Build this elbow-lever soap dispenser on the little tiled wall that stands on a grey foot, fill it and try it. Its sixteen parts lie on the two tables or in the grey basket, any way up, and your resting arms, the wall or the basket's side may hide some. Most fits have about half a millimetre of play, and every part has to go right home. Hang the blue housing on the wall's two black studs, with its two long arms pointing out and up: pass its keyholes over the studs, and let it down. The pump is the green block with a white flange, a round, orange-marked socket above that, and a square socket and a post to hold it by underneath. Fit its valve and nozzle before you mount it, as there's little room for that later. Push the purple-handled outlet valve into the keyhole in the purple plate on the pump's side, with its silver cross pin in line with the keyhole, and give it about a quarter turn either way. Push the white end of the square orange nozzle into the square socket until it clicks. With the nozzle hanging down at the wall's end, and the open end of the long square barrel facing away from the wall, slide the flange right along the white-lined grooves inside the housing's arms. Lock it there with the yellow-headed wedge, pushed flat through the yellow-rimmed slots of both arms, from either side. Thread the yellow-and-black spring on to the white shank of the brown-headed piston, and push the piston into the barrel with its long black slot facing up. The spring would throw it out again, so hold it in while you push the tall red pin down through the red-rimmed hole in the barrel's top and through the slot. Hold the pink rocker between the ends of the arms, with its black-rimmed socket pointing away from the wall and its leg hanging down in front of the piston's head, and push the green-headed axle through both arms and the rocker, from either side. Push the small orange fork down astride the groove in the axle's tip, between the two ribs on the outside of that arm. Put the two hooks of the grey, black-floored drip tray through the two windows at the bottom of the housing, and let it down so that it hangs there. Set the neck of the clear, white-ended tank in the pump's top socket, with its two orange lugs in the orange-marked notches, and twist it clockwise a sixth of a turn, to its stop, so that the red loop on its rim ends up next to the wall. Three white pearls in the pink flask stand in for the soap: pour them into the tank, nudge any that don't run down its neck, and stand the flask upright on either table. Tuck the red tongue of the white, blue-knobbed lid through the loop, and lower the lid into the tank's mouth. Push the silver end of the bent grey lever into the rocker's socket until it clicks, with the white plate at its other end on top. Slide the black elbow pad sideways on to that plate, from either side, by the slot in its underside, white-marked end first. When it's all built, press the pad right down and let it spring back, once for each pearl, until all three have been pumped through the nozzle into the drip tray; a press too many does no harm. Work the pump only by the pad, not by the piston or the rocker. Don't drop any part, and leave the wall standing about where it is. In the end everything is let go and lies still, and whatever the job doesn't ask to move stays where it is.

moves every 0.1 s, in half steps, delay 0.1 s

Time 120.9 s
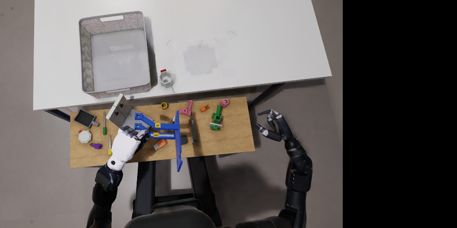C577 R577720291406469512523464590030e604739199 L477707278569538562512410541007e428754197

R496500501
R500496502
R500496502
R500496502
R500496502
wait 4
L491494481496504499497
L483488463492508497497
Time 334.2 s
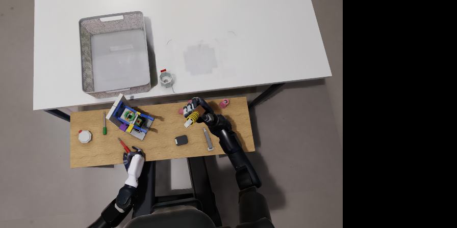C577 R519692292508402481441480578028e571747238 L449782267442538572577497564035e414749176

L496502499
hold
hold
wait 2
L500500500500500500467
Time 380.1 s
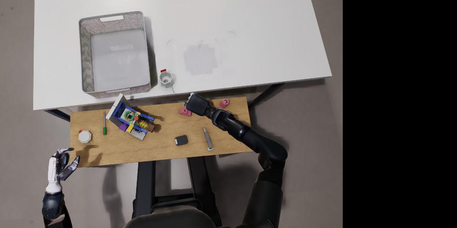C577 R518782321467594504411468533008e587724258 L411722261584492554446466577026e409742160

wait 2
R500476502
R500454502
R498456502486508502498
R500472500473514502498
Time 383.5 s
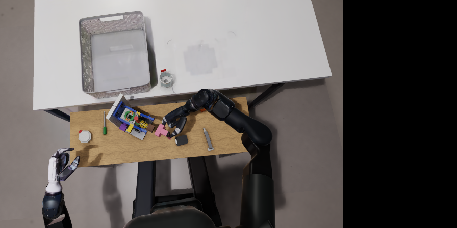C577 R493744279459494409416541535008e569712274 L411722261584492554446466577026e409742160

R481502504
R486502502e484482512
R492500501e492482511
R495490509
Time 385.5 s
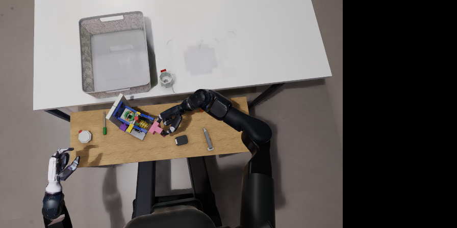C577 R488743281452497412418539543008e570709275 L411722261584492554446466577026e409742160

R496510503501506496498
R492510503e491492507
R492510503e489490507
R494500503
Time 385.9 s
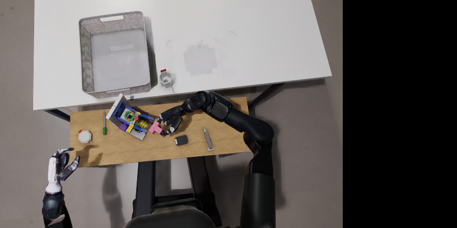C577 R488746281450498414421541545008e570709275 L411722261584492554446466577026e409742160

R494494501
hold
hold
hold
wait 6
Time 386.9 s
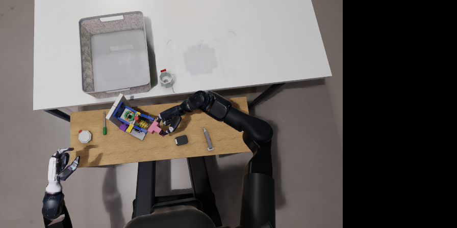C577 R487745281450498413420540545008e569708276 L411722261584492554446466577026e409742160

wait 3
R498500502
R494500503
R492500503
R492502501
R494504497
R499504494498500500498
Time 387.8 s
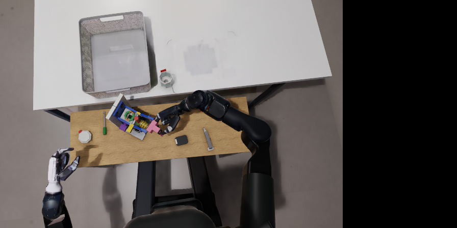C577 R485745282450498414420540545008e568708276 L411722261584492554446466577026e409742160

R498502498498492500498
R497502504496486501498
R493500507496484503498
R489498509496482503498
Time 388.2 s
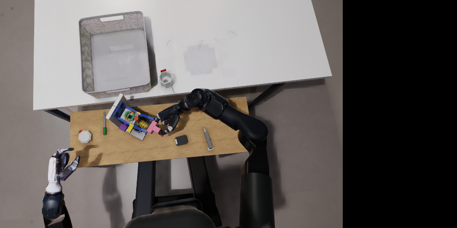C577 R486746282456495410417540538008e564708277 L411722261584492554446466577026e409742160

R487500506498490502498e458486511
R483502508e471484508
R491496509
R495496505
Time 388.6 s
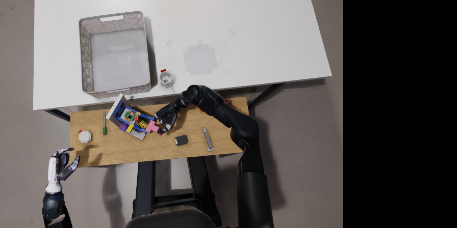C577 R484746283460494408415541534008e558707278 L411722261584492554446466577026e409742160

hold
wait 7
R496502503
R489504505
R490502503
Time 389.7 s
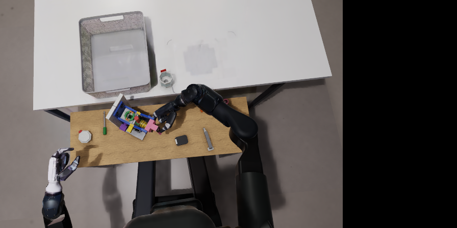C577 R483747284460494409415540535008e557707278 L411722261584492554446466577026e409742160

R492502501
R494502501
R492502501
R492502501
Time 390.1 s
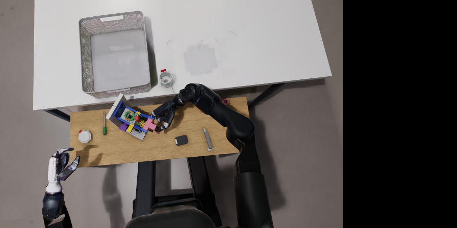C577 R482747285460494409415540535008e554707278 L411722261584492554446466577026e409742160

R496502501
hold
hold
hold
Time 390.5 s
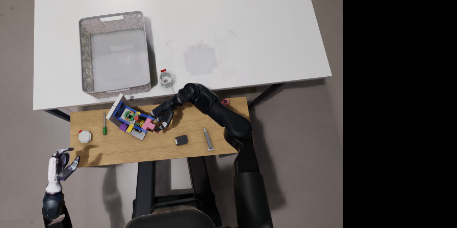C577 R481747285460494409415540535008e553707278 L411722261584492554446466577026e409742160

hold
hold
hold
hold
hold
hold
R502500500
R504502501500500498498
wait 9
L483506492497500504500
L466512483495500505500
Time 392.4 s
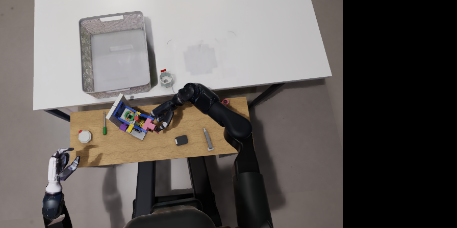C577 R481747285460494408415540534008e553707278 L411722260584492554447466577026e408742160

L477534503490498517500
L500552526484498528500e497506520
L511538526489500521500e505512525
L514534530491502519500
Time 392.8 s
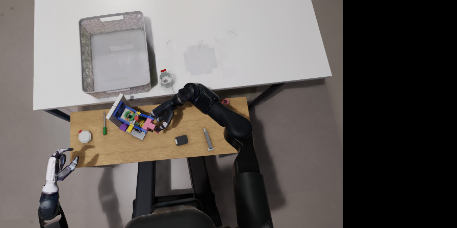C577 R481747285460494408415540534008e553707278 L408729261583508555450464579026e407741160

L518552535486502528500
L513534526491502519500
L509530525493500519500
L508546531490500531500
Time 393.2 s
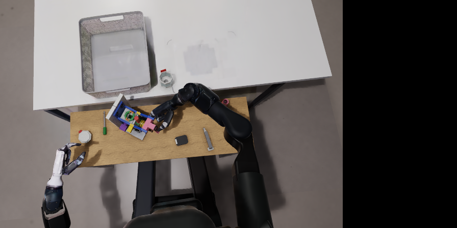C577 R481747285460494409415540534008e553707278 L411738267580527554457462582026e406743165

L512550534491502535500
L508546533493502535500e496506532
L506542531495502536500
L508538529497504536500
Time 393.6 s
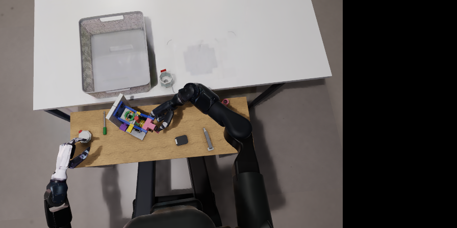C577 R481747285460494409415540534008e553707278 L411748272569551551469458585026e405743169

L508536527499504534500
L504532527499504534500
L503528525501506536500e479490521
L503526525503508537500e473486521
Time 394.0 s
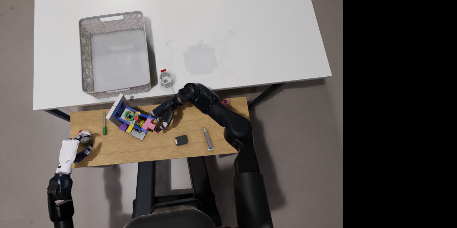C577 R481747285460494409415540534008e553707278 L412756277555568549482453586026e404743174

L499524522503508537500
L497522520503508537500
L499516520505508537500
L499514520505510537500e469480520
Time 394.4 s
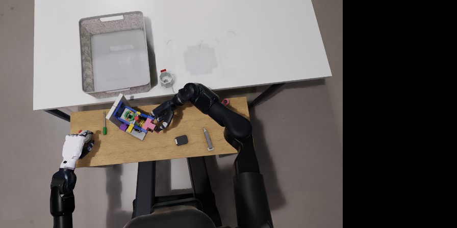C577 R481747285460494409415540534008e553707278 L412761281537580548500449586026e400741177

L499510520507510535500e463474519
L493512519507510537500
L493510519507512535500
L497508520509512536500
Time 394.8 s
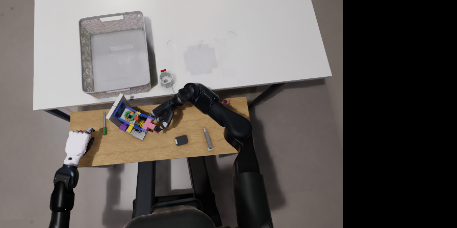C577 R481747285460494409415541534008e553707278 L411764284519584550519447583026e396738181

L498504518509512536500
L502502516510514534500e469474520
L500500516510516534500e465470521
L496500516509516536500
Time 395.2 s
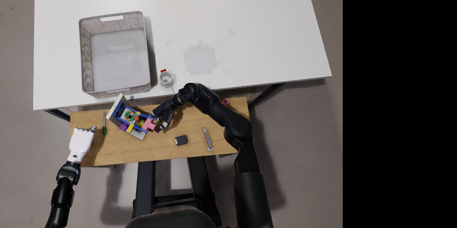C577 R481747285460494409415541534008e553707278 L412765287504584554540449576026e394736184

L498500516512514534500
L502500514512516534500
L502500512512516532500e479478519
L502498512512518532500e477476521
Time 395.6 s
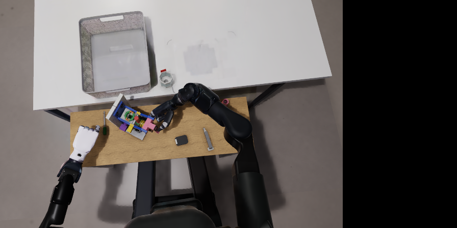C577 R481747285460494409415541534008e553707278 L413765289491578561559455567026e390733187

L503498510510520534500
L503496510510520532500
L505498509512520530500
L505500507512520530500
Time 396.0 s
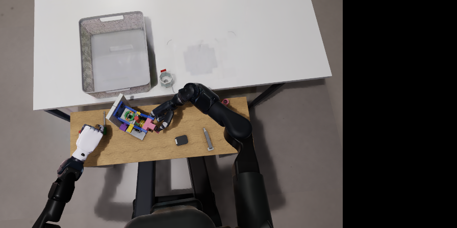C577 R481747285460494409415541534008e553707278 L414765291482570569577466554026e388730190

L507502505510520530500
L507500505510522532500
L508500503510522530500
L506500503510522530500
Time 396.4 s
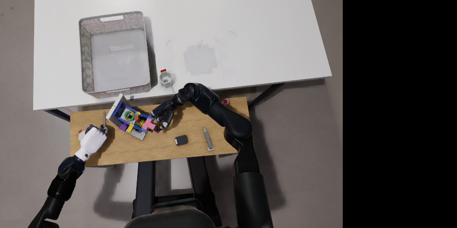C577 R481747285460494409415541534008e553707278 L417767291479561576590481540027e386728193

L506504501510524530500
L506504499508524529500
L504506497508524527500
L507506495508526527500
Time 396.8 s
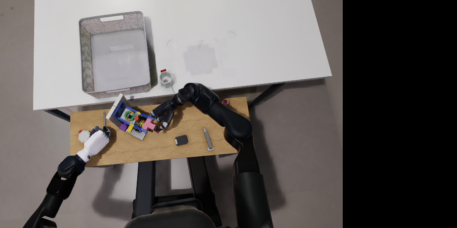C577 R481747285460494409415541534008e553707278 L419768290481552583597498523027e384726195

L503512492506524527500
L503514494507522525500
L501508496504512515500
L500508500501504504500
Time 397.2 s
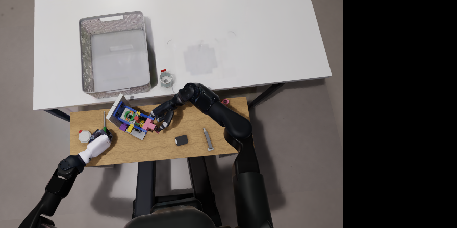C577 R481747285460494409415541534008e553707278 L420771289485546587599513511027e383724197

L498510502
L498514500500502502500
L502514500
L504514501
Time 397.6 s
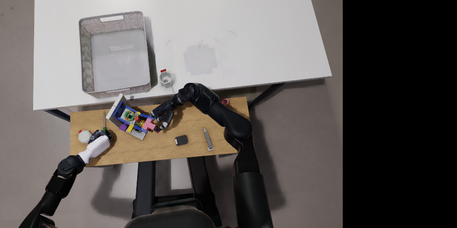C577 R481747285460494409415541534008e553707278 L419773289484546587598514510027e384724197

L504510501
L504504501
hold
hold
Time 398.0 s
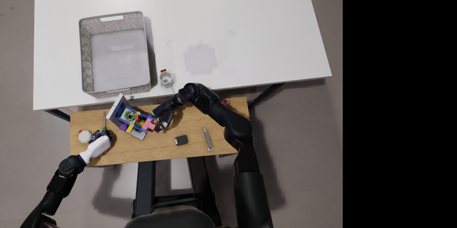C577 R481747285460494409415541534008e553707278 L419775289484546587598514510027e385725198

hold
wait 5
L502514500500502500500
L502524500
L502526500
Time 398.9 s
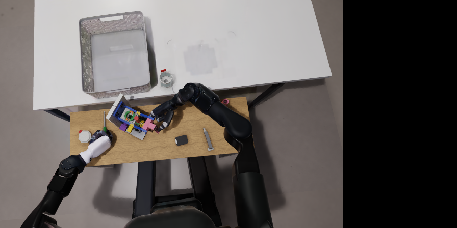C577 R481747285460494409415541534008e553707278 L420777289486546588599514509027e385726198

L502520500
L502514500
L502512500
L500514500
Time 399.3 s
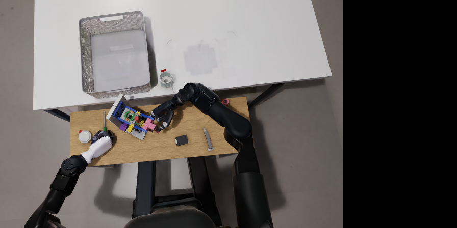C577 R481747285460494409415541534008e553707278 L420780289486546588599514509027e387728199

L500516500
L502514500
L502508500
hold
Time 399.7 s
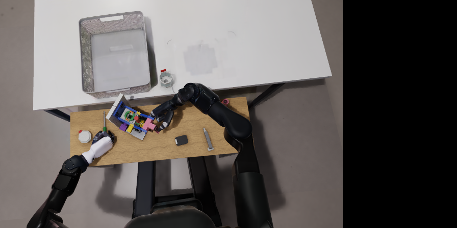C577 R481747285460494409415541534008e553707278 L420782289486546588599514509027e388729199

hold
hold
L500500498500502500471
L500500500500502500471
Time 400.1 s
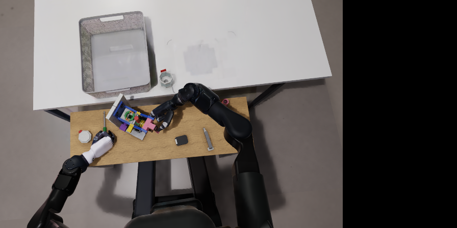C577 R481747285460494409415541534008e553707278 L420782289486546588599514508014e388729200

L500500500500500500490
L498500500500500500490
L500500500500500500490
L500478500
L500458498502500502490
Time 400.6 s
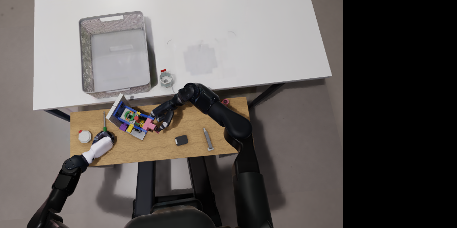C577 R481747285460494409415541535008e553707278 L421782289487546588599514508014e387728199

L500444470502506500490
L500442441499510496490
L502458426495512495490
L506472424494512497490
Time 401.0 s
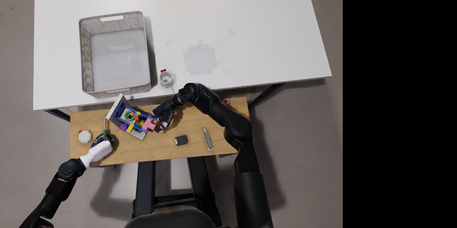C577 R481747285460494409415541534008e553707278 L423771281493545589599512501014e382722193

L510478427495512495490
L528466427497516492490
L542452427497522490490
L559438435500526486490
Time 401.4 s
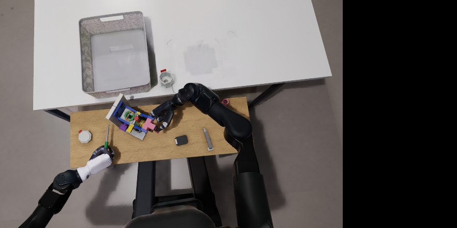C577 R481747285460494409415541534008e553707278 L428765269504547588599508491014e378716186

L562434446500526486490
L567430453500528486490
L568430459502530486490
L564430462502528486490
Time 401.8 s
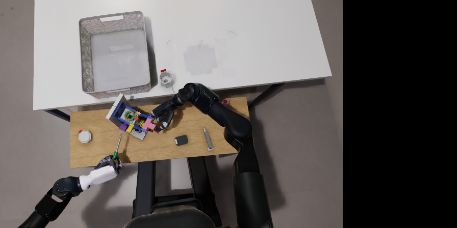C577 R481747285460494409415541535008e553707278 L443750257528544585595496470014e374711184

L560432462502526488490
L548448474499520492490
L540462491499516494490
L524480505501508496490
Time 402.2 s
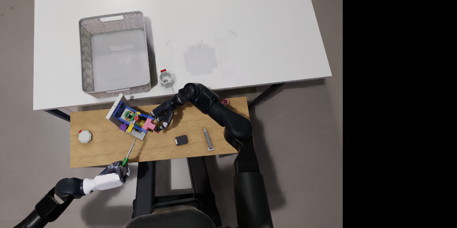C577 R481747285460494409415541535008e553707278 L452740252542542580590491457014e374709187

L515490512
L511498512
L510498513
L508498515
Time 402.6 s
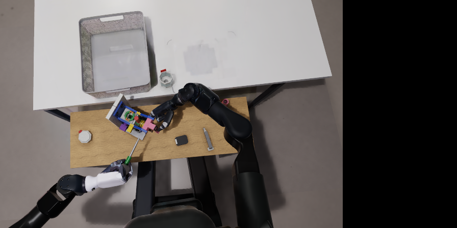C577 R481747285460494409415541535008e553707278 L455739254545541580589490455014e374710190

L504500513
L501500506
hold
hold
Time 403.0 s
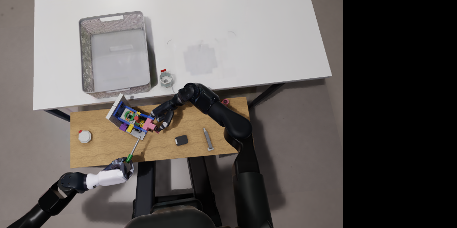C577 R481747285460494409415541535008e553707278 L456739256545540580589490455014e375711191

hold
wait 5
L503500506500502500490
L507498511
L510496513502504498490
